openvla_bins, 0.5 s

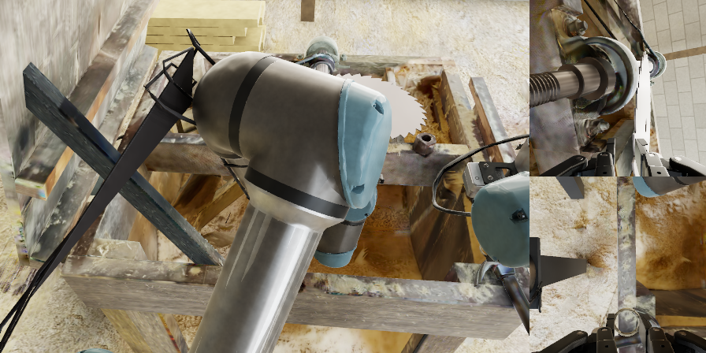R 352 107 651, 4 65 76, 11 -75 65, 29. L 213 -84 991, 21 -40 89, 18 -88 -43, 24. Camera 753, -4 -66 -75

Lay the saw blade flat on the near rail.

128 128 128 128 128 128 52 137 103 155 144 132 126 72
